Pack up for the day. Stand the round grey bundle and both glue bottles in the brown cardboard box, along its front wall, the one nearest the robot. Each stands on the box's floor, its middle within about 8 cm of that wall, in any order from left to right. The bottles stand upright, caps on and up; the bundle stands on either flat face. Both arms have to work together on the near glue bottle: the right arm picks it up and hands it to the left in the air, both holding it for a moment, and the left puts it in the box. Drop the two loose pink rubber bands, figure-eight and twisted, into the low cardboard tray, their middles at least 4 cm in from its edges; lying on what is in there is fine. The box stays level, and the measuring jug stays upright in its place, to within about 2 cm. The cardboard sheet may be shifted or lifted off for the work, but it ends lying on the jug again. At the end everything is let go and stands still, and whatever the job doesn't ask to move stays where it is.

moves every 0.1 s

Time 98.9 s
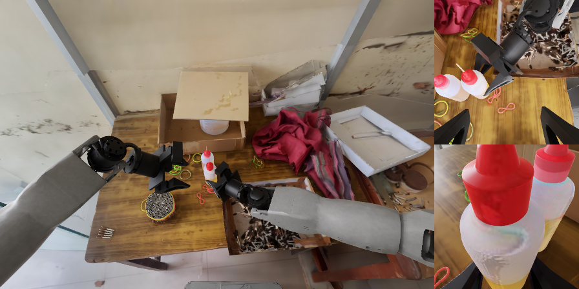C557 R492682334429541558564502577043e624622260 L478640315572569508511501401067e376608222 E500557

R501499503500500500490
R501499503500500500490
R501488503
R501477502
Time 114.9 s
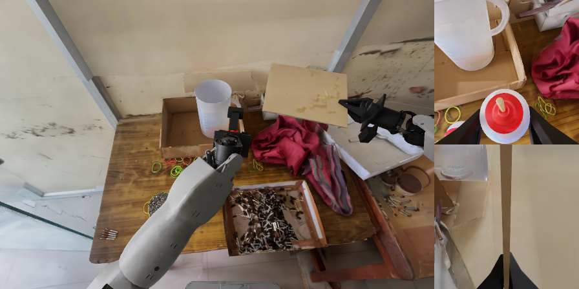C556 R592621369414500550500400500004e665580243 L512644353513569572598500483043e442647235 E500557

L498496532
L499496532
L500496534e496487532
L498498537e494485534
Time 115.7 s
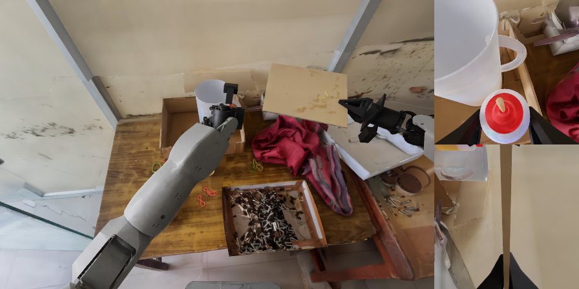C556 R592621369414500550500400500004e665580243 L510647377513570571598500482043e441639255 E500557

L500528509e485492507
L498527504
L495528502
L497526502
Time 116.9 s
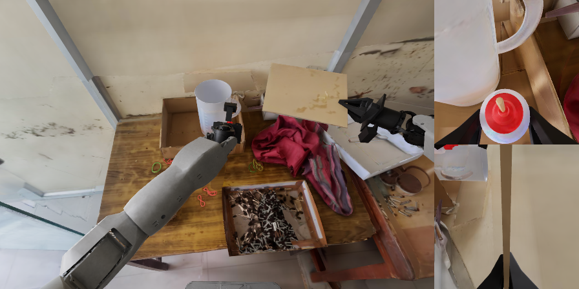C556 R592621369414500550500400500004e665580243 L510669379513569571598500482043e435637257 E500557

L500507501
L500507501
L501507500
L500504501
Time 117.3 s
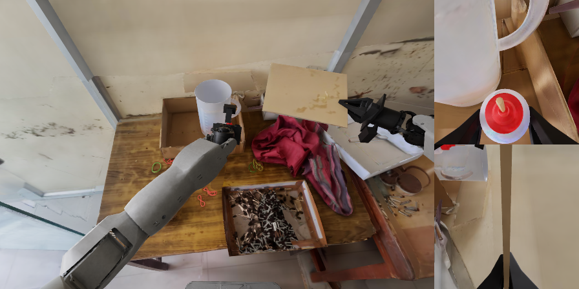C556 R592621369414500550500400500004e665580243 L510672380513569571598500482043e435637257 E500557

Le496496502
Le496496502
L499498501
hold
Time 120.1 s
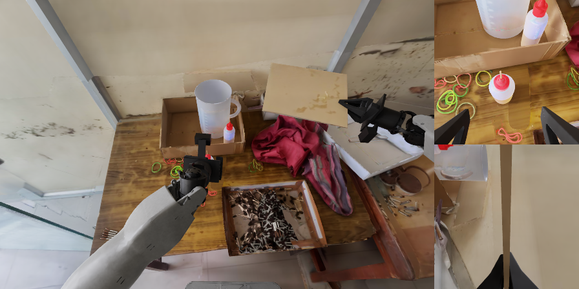C556 R592621369414500550500400500004e665580243 L489654334508570571599499490067e414640218 E500557

L495505492
L496504493
L496504494
L496504494e503501488
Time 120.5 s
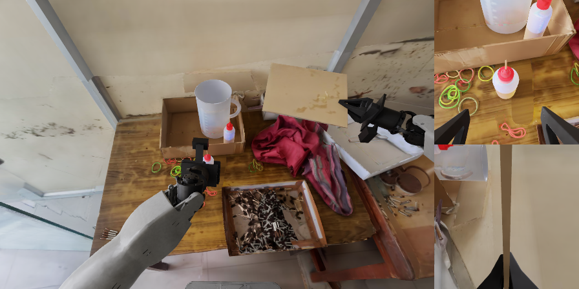C556 R592621369414500550500400500004e665580243 L488656332508570571599499490067e412640216 E500557

L496504494e505502487
L499504493
L502502496
hold
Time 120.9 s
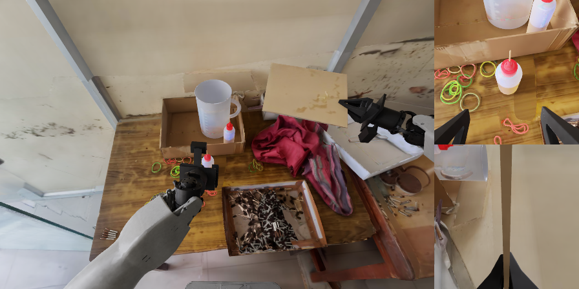C556 R592621369414500550500400500004e665580243 L486658330507570571600499490067e413640212 E500557

hold
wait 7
L501506507
L502514515
L503522523
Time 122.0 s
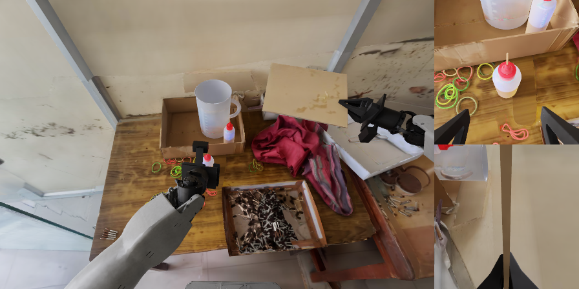C556 R592621369414500550500400500004e665580243 L487662334508570571599499489067e414641214 E500557

L503524527e516505514
L502518522e515505511
L504519520
L503521523
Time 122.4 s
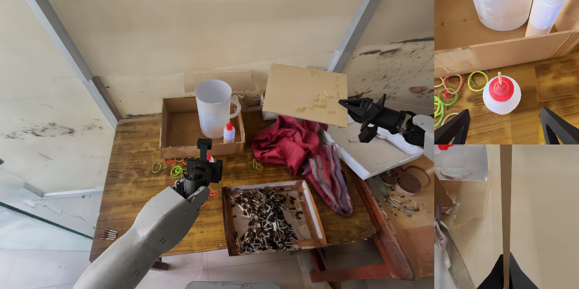C556 R592621369414500550500400500004e665580243 L489671342509570571599499489067e419643219 E500557

L499517522
L499510515
L502503507
L501501502
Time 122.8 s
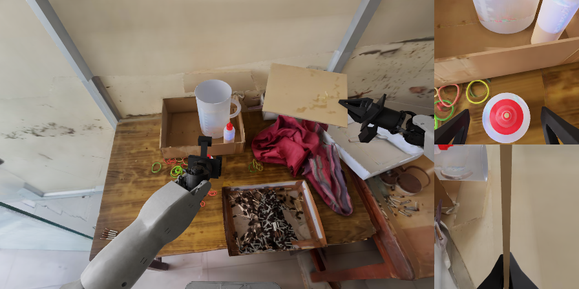C556 R592621369414500550500400500004e665580243 L489675347508570571599499490067e420643222 E500557

L499500501500499500464
L500500501500499500464
L500500501499500500477
L500499501500500500489
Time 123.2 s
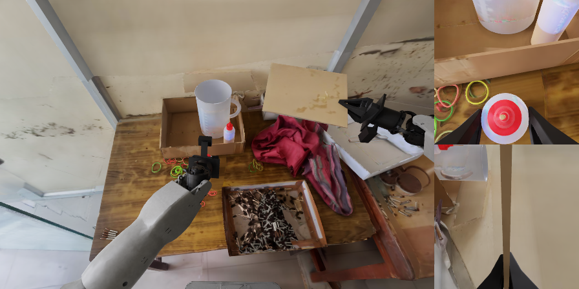C556 R592621369414500550500400500004e665580243 L489675348508570571600499490043e420643223 E500557

L499499501500500501490
L500499499500500500490
L500488500
L500477500
L502461499e508502501
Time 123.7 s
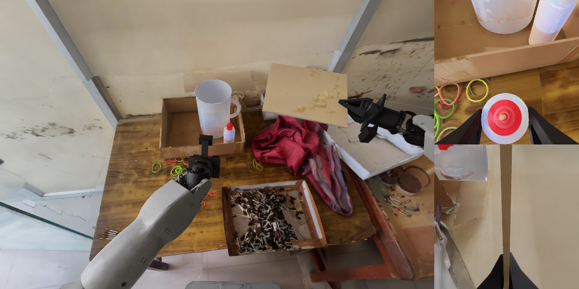C556 R592621369414500550500400500004e665580243 L489671347508571570599500489043e421643223 E500557

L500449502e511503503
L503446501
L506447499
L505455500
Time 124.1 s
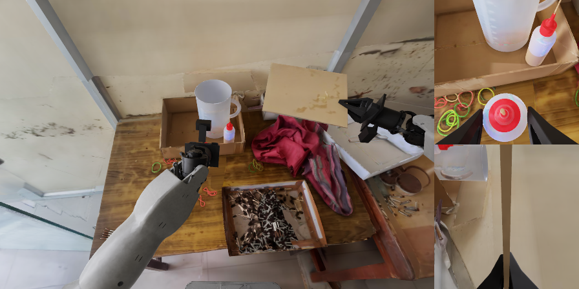C556 R592621369414500550500400500004e665580243 L489654347507571570599500490042e425644224 E500557

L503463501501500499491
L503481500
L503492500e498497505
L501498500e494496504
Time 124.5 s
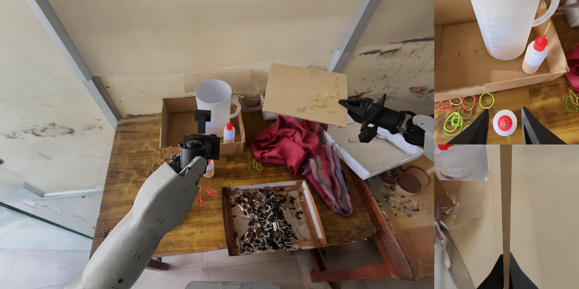C556 R592621369414500550500400500004e665580243 L490645347508570571599499490031e428645227 E500557

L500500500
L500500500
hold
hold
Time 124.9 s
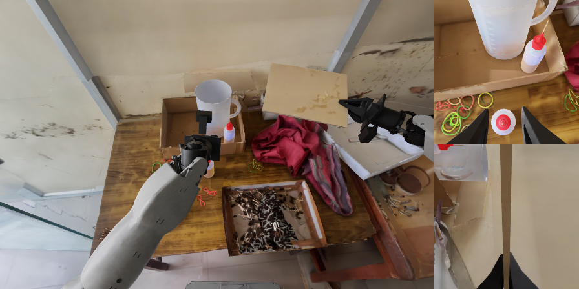C556 R592621369414500550500400500004e665580243 L490645347508570571599499490031e427645227 E500557

L499499500500500500537
L499498500500500500537
L498509497500500500523
L498519493500500500505e482493494
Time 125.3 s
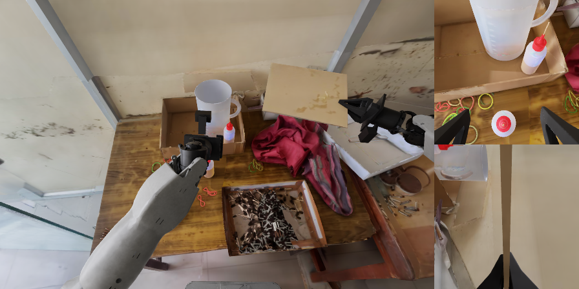C556 R592621369414500550500400500004e665580243 L490646347508569572600498490067e425644226 E500557

L496530489e478492489
L494536486
L494529489
L495530490
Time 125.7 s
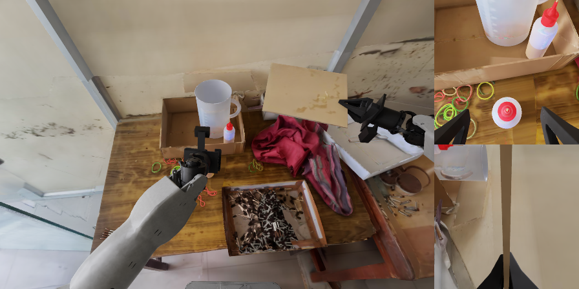C556 R592621369414500550500400500004e665580243 L489658343508570571600499490067e419642222 E500557

L497533491
L496532491
L497531501
L500528512
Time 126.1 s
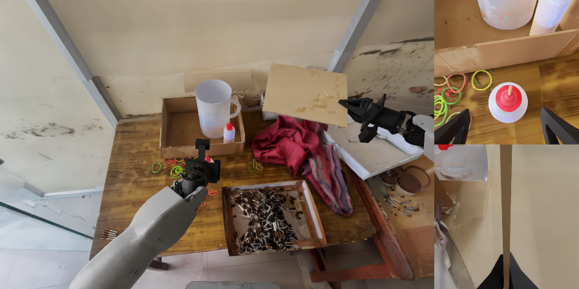C556 R592621369414500550500400500004e665580243 L488670341508570571599499490067e416641219 E500557

L499519515e511503506
L501508513e512504504
L504501506
L503500501
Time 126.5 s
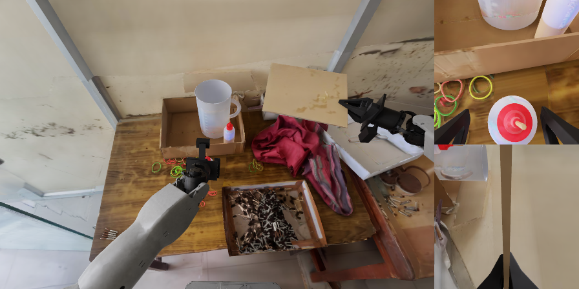C556 R592621369414500550500400500004e665580243 L488675346507570571600499491067e420643221 E500557

L502499500500500500465
L501500501500500501465
L500500501500500501478
L501499500500500500490
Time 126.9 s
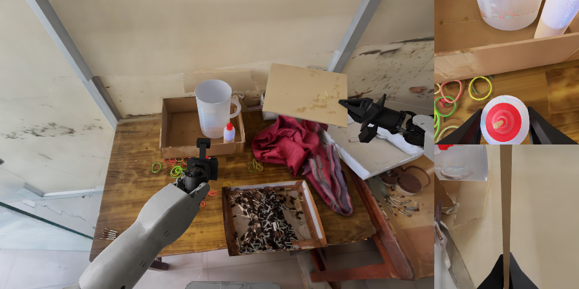C556 R592621369414500550500400500004e665580243 L488676346507570571600500491042e420643221 E500557

L501499500500500500490
L500500500500500500490
L501488500
L500477500
L502461500
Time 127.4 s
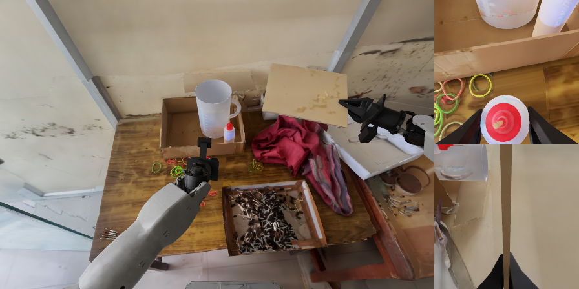C556 R592621369414500550500400500004e665580243 L488674345507571570599501490042e420643221 E500557

L501449502
L502444502
L503444502
L504454501
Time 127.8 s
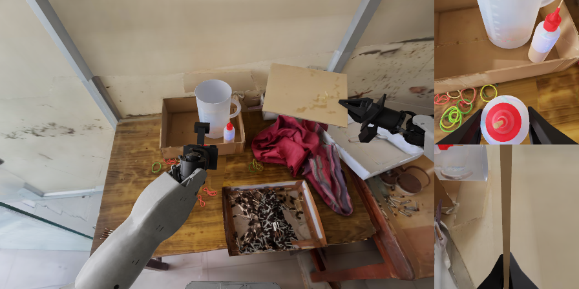C556 R592621369414500550500400500004e665580243 L488653345506571570600501490042e423644223 E500557

L504462501
L503479500
L502490501
L501496501
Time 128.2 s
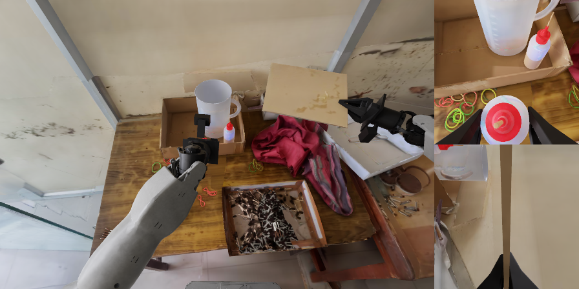C556 R592621369414500550500400500004e665580243 L489646345507570571599500490042e426645225 E500557

L500497500
L500497500
L500497500
L500497500
L500497500
L500497500
L500498500
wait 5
L500499512500499500490
L500499524500498500490
L499498535500497500490
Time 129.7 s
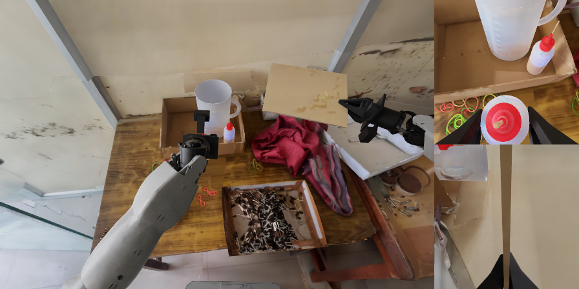C556 R592621369414500550500400500004e665580243 L488646349506570571600500491042e427644228 E500557

L501497538500497500490
L501496538500497500490e508492534
L501498537500497500490e505490534
L499499539500496500490
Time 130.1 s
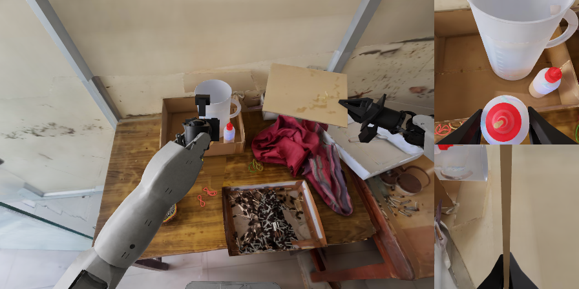C556 R592621369414500550500400500004e665580243 L488646366503570571600499496042e431642241 E500557

L498501539500496500490
L502501525
L502511516
L501526512500499500490e494494506
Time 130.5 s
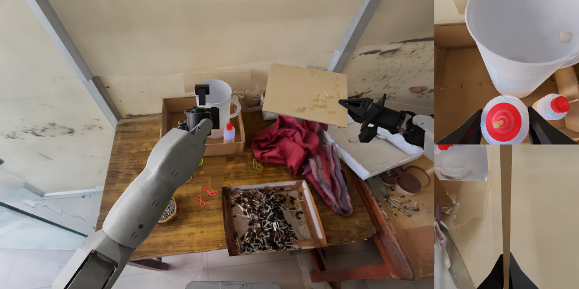C556 R592621369414500550500400500004e665580243 L488648376501569572600498500042e433640248 E500557

L499533509e494495505
L496533505
L496530503
L496529501
